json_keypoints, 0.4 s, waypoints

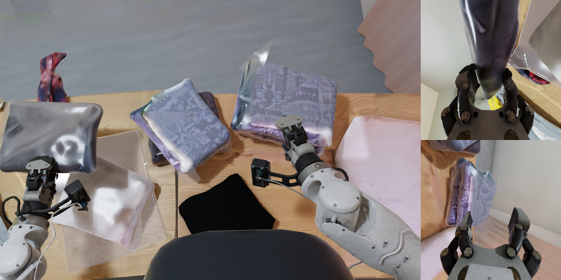R 438 -185 267, 82 23 -52, 50 14 86, 84. L 391 420 203, 94 0 -34, -34 0 -94, 52. Camera 180 10 1051, 30 -1 -95, -4 -100 0
{"right": {"points": [339.4, -212.1, 328.8, 412.2, -192.0, 221.9, 464.3, -177.4, 311.2]}, "left": {"points": [278.3, 419.5, 243.6, 378.8, 419.8, 168.8, 403.3, 420.1, 236.3]}}

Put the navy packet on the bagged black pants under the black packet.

{"right": {"points": [340.4, -217.7, 327.3, 412.6, -198.2, 219.9, 465.5, -183.4, 309.2]}, "left": {"points": [278.2, 419.4, 243.4, 385.4, 419.8, 187.2, 396.5, 419.9, 217.5]}}
